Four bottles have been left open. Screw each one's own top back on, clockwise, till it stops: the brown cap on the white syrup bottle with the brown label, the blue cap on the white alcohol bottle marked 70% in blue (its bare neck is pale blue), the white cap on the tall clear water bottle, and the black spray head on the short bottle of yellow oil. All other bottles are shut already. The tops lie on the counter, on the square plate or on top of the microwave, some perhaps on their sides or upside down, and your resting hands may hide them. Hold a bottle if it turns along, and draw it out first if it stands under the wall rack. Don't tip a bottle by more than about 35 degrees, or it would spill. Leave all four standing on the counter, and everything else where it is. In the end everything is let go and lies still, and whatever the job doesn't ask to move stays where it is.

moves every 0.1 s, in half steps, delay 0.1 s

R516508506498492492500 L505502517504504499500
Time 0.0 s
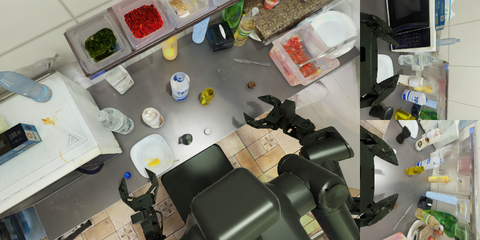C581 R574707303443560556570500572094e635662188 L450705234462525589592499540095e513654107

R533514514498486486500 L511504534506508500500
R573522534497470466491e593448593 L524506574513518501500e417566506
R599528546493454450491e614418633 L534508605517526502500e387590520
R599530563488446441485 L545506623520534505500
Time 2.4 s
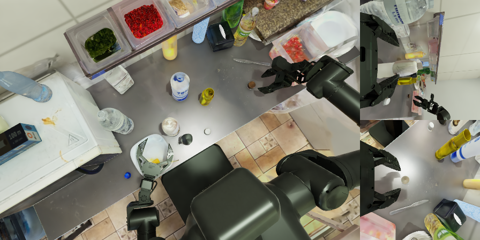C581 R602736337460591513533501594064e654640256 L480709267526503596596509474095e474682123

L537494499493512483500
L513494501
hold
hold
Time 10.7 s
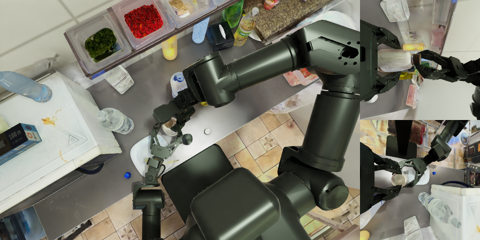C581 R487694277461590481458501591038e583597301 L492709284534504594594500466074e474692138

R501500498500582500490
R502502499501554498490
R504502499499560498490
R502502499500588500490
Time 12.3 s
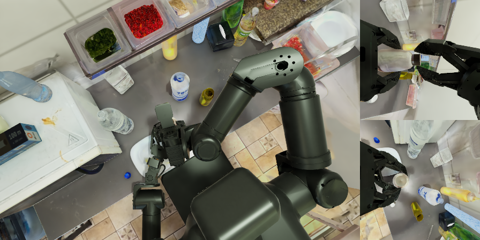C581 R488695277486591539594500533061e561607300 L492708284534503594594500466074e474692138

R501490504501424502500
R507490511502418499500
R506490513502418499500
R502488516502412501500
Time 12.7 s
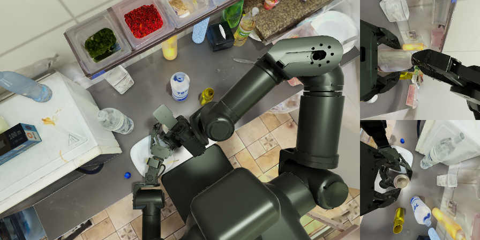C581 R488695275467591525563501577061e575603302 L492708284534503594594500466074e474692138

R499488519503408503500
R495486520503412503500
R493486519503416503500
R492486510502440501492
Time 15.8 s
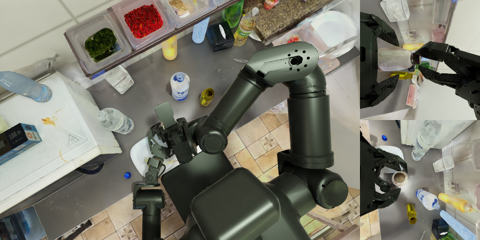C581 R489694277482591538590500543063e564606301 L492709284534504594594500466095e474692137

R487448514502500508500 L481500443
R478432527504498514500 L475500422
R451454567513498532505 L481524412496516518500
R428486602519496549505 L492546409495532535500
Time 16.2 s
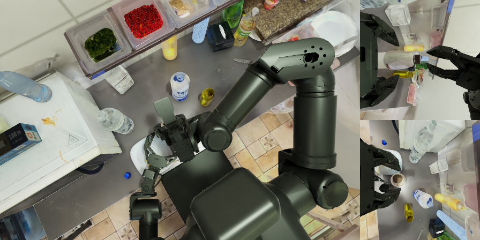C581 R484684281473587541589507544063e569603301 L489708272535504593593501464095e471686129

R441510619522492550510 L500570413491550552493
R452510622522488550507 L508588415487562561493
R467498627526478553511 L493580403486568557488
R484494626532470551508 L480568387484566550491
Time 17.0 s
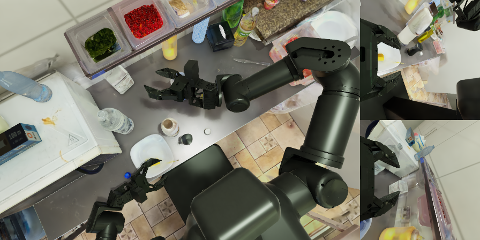C581 R469674322407520531537534587084e601618303 L482732227575552541533524409076e439660125

R607544546532462510510 L402540420465458486486e513446457
R621562536532460502507 L394540458470428481490e553476436
R625580527527462493505 L384534467476412486490
R624592523525464485500 L371522474480408495494
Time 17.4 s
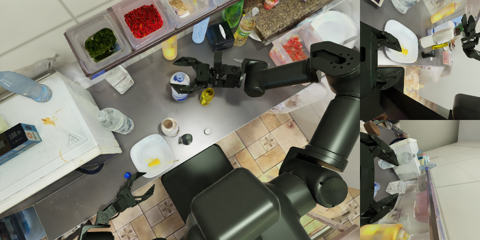C581 R487680326401510506508516598093e614624300 L463738218564553556565502424063e442651118

R609606514521466478500e520528490 L370504468482414503500
R595614516519472472500e503528497 L370492464484422508500
R564590514512482476500 L405486471488448509500
R540560510508488483500 L441488479491468506500
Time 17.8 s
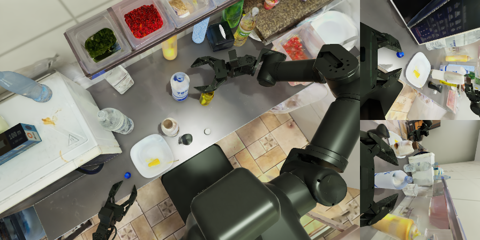C581 R507699328404525486486502599094e617628299 L437740212522562575596498473059e458646106

R518534499504492491500 L471492491497484503500
R510520499 L493496496
R505510497
R505508497
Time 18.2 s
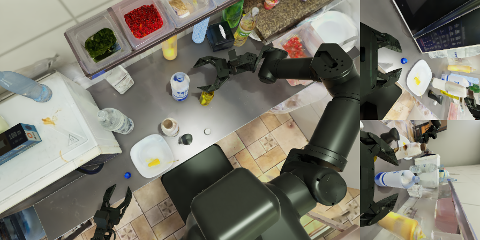C581 R510704329406530483482500598094e616629299 L431738210513565575599500483059e462644104

R505506497
R505506497
R504506499
R502504499
hold
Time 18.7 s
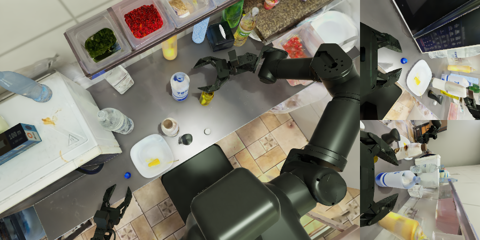C581 R510705329406531482481500598094e615629299 L431738210513565575599499484059e462644104

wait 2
R491504498 L500508508
R483506498 L502516516
R463510493 L506532531
R446514492 L507546544
R436514486 L509544541
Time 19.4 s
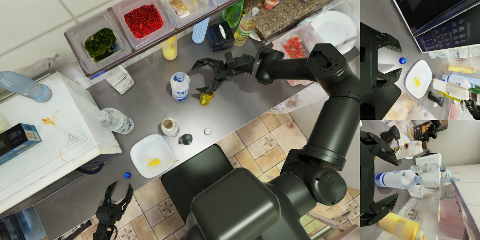C581 R506708328407531483482500598094e612630301 L432743214513565575599499484059e459647106

R434514486 L507536533
R446510490 L502524522
R454506491 L499514513
R472502497 L499506504500502500482
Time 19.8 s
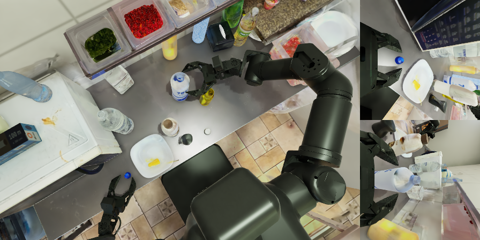C581 R496711326407531482481500598094e605633303 L433748220513564575599499484059e455653110

R481498497 L499504502500502500482
R490496503 L499502502501500502465
R492496502 L499502502501500502474
R493496504500500500477 L501502502500500500482
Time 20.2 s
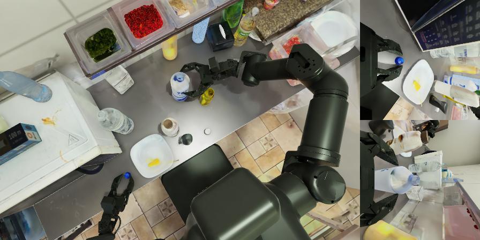C581 R493712325407531482481500598094e602634304 L433749220513564575599500484035e455653110

R492494502501500502477 L501502502500500500490
R492492502501500502481 L501486502500500500490
R494492500501500502487 L500470500500500500490
R494494500501500502487 L511436520500502494490
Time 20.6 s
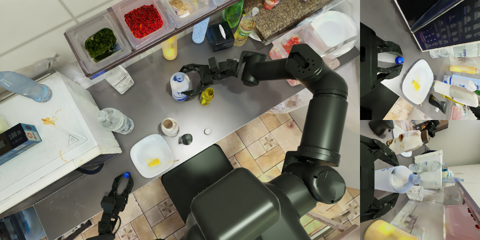C581 R493712326407531482481501598085e602634304 L433747221513564576599500483032e455652110

R494494502501500502487 L524412535500504485490
R496494501 L543402569503508479490
R498494501 L557408588501512473490
R499496502 L566408602499518480490
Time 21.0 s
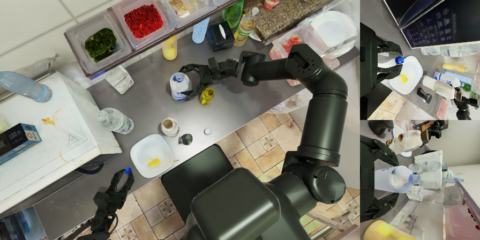C581 R493712325407531482481501598085e602634304 L440732229524562575597485481032e450648111

R498496501 L563408605497522488490
R498496501 L562408608494524500490
R499496502 L556410609492524510490
R499496502 L549414615495520520490
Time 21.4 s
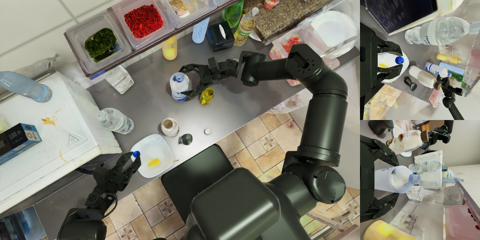C581 R493712325407531482481501598085e602634304 L455712253539563566592476468031e429639132

R498496501 L536424619496512526490
L531436624499502527490
L528450627501494527490
L542458626504488522490
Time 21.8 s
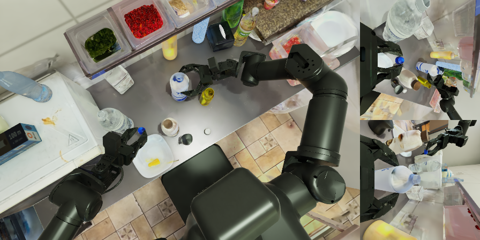C581 R493712325407531482481500598085e602634304 L461698279528570566595491469031e415614165

L550460627507484519490
L564462624508480514490
L572460622509478510490
L588460613510474506490
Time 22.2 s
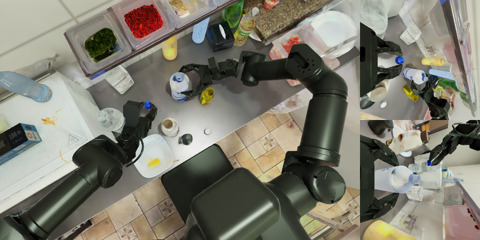C581 R493712325407531482481500598085e602634304 L469690301511569572598502482031e420603194

L593460610509470502490
L610470595505468497490
L618474587504466493490
L602488558502476493490
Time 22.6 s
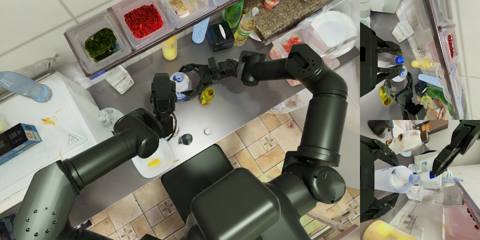C581 R493712325407531482481500598085e602634304 L487682322492565576600503508031e434601220

L574494538502484493490
L532500518501490496490e520530528
L514502505e501522510
L502504499
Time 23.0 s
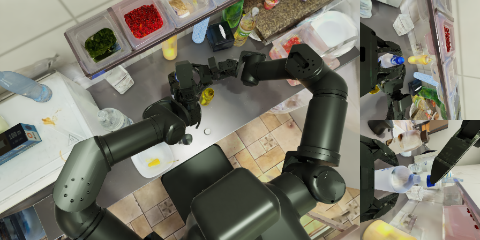C581 R493712326407531482481500598085e602634304 L499681329487564576598500518031e445606232

hold
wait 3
L499510498
L501518498
L501530498
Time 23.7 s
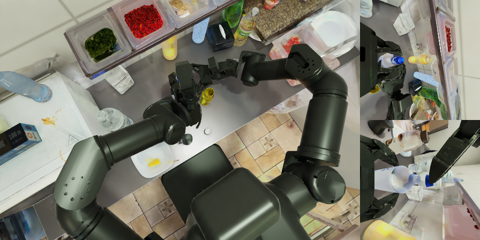C581 R493712325407531482481500598085e602634304 L499682329487564575598499518031e444608232

L503538495e494538508
L501538496e493542506
L501534498
L500522500
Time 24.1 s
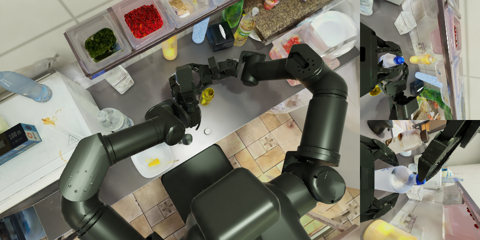C581 R493712326406531483482500598085e602634304 L500688328487564575598499518032e444613233

L500514500
L500508500e496518499
Le496516499
hold
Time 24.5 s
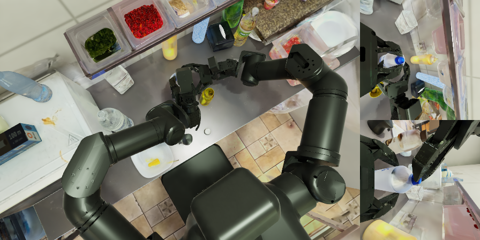C581 R493711326407531482482500598085e602634304 L500691328487565575598500518032e443616234

hold
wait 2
L499502502
L501508502500516500490
L502514501500532500490
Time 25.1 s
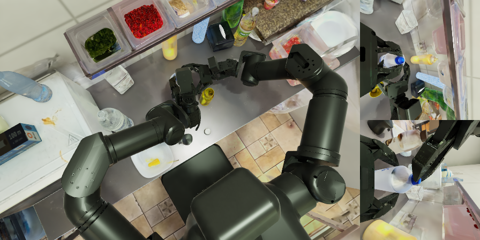C581 R493712326407531483482500598085e602634304 L500691328489564576599499516032e442616232

L497514497499556502490e448490454
R498498494 L496512493499576502490e446482444
R498498492 L494512491496580501490
R496498491 L491514490496576501490
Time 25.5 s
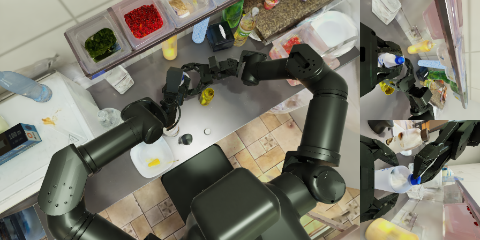C581 R493712327406531483483500598085e602634303 L502691329523563574596500470032e434614225

R496498493 L492514492496572501490
R497498495 L492514492497572503490
L494512493499570502490
L495512497499568502490
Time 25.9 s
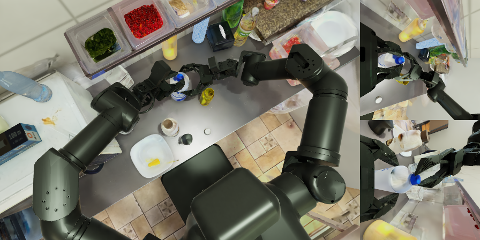C581 R493712325407531482481501598085e602634304 L502691327562564546560500420031e434613225

R501500504 L498514499499550502490
R502500506 L499514502498530501490
L500514500498514501490
L499514498
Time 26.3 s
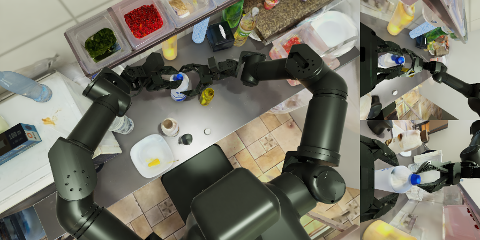C581 R493712326407531482482500598085e602634304 L501691327572564529538500407032e439616230

L499514496
L499512496
L499512496
L498514494
L498514494
L499512496
L497512497
L499512496
L499512496
L499512496
L499512496
L499506498499500502525
L500500500499500502525
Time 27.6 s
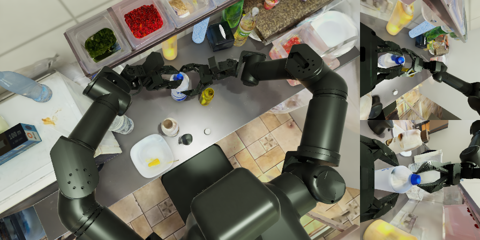C581 R493712325407531482481500598085e602634304 L502692327572564528536500407035e439617230

L499498502498488501520
R500504508 L501494504500478500509
R502504508 L504494499502456499500
R501502504 L504490499502438499500e457480454
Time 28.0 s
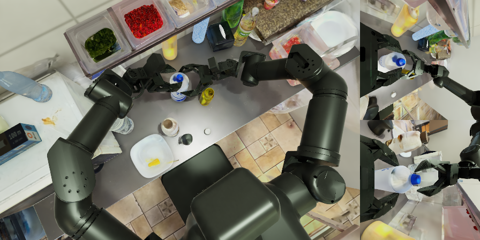C581 R493711325407531482481500598085e602634304 L500693330564565542555500416056e437615228

L508490490499432498500e463490460
L513488493499432498500
L514492490499432498500
L514492492501432498500
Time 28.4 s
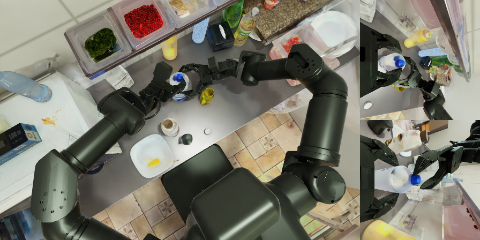C581 R492711325407531482481500598085e602634304 L499692330537565566587501450056e432614223

L514498490499428496500
L515500494499422496500
L517500495501418496500
L519504493499414496500
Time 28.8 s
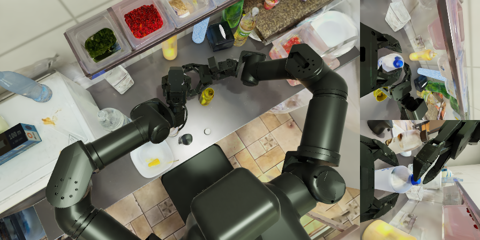C581 R492711326407531482481500598085e602634304 L497691330494564577600501507057e438620229

L519506493499436496492
L520504497499460496492
L504502501499478498465
L509498502499494498469
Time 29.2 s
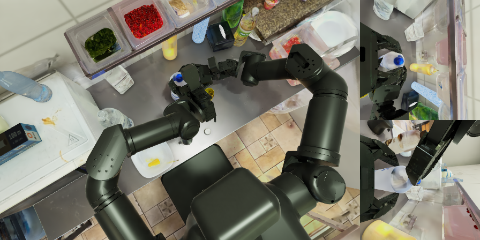C581 R492711325407531482481500598085e602634304 L498692329464564568588500547048e452628240

L502500499500500500477
L502502501500500500490
L504508501499536498490
L506514500499570498490
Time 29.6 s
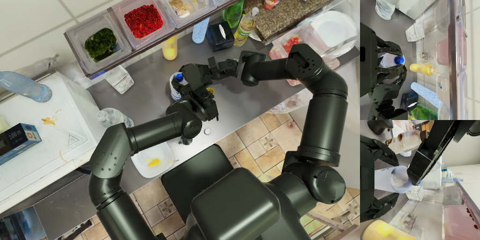C581 R493712326407531483482500598085e602634304 L499692329467564569590500544032e451628239

R497498495 L500510494500590500489
R496498491 L499508490499596502488
R496498491 L496506486497592503488
R497498495 L496506486497588503490
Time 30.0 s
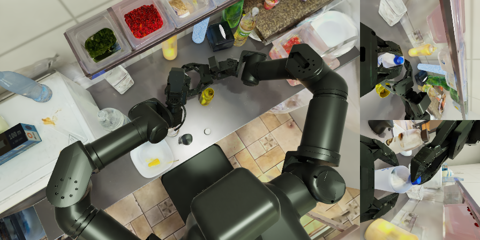C581 R493712326407531483482500598086e602634304 L501693330515563576598499481033e435619227

L496506491496582501490
L494506493496580501490
R500498506 L492506494499582502490
R502498508 L493506496501582502490
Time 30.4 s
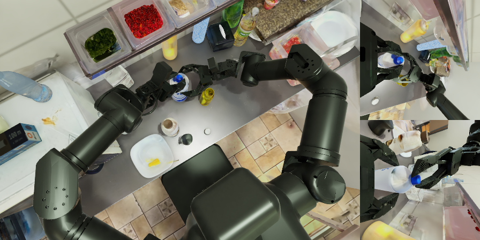C581 R492712325407531481481500598086e602634304 L502693328560564548562500422033e434616225

R502500508 L494508500499560502490
R502502508 L495508503498538501490
R503502503 L497508503500518500525
L496508501500504500525
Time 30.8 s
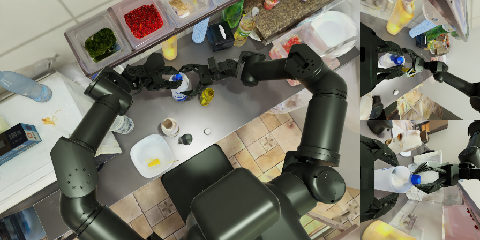C581 R492711325407531482481500598085e602634304 L502693328572564527535500406034e439619230

L498504501498486501520
L501496502500470500508
L503488497500446500500e452478453
L506484498500428500500e451486449
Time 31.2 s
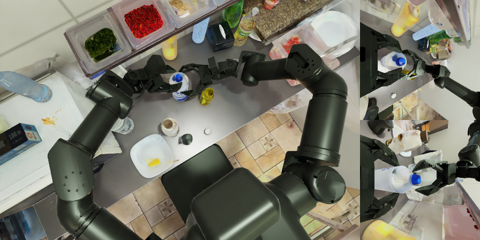C581 R493712326407531482482500598085e602634304 L500695329566565538551499414056e436619228

L511484493501424498500
R499500496 L510488491501424498500
L514494490499428498500
L515498488499454498500
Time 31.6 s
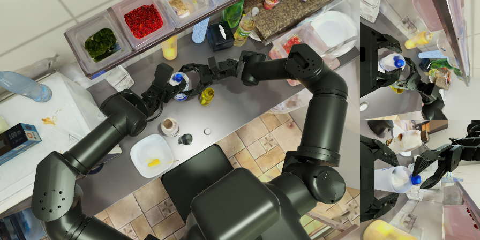C581 R493712326407531482481500598085e602634304 L498693330533564569590501456057e431619222

L518498491499450498500
L504498499499420498500
L521500492499408496500
L522506490498426494492
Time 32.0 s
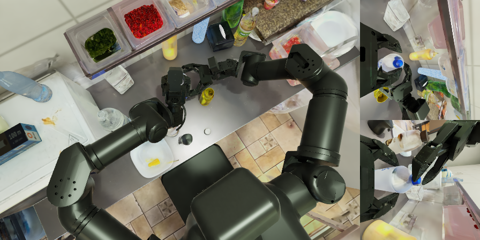C581 R493711326407531482481500598085e602634304 L496692330488564576599502515057e437627229

L525508491498450494492
L508502498499474498466
L511500501499494498469
L502500501499516498477
